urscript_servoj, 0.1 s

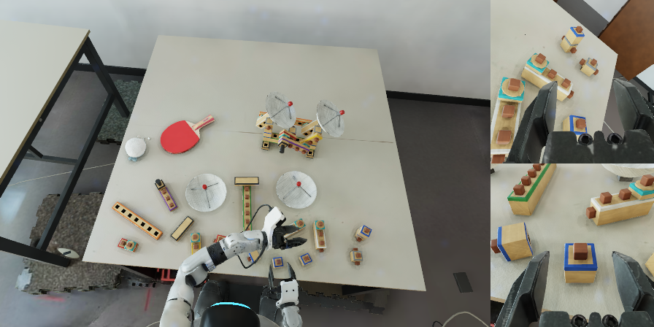R joints 38 -14 13 -28 6 -1 4, 213 -132 46, 95 19 -25, 19 -98 -1, 56. L joints -61 9 -55 24 -83 24 -6, 302 -185 142, 23 -95 -22, -77 -32 56, 51. Camera 65 -12 1050, 47 2 -88, 6 -100 1
servoj([0.6597, -0.2362, 0.2230, -0.4922, 0.0984, -0.0204, 0.0679]) # right
rq_move(85) # right
servoj([-1.0720, 0.1553, -0.9584, 0.4109, -1.4400, 0.4129, -0.1039]) # left
rq_move(99) # left

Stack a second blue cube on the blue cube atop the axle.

servoj([0.5913, -0.2249, 0.2267, -0.4293, 0.0878, 0.0036, 0.0634]) # right
rq_move(82) # right
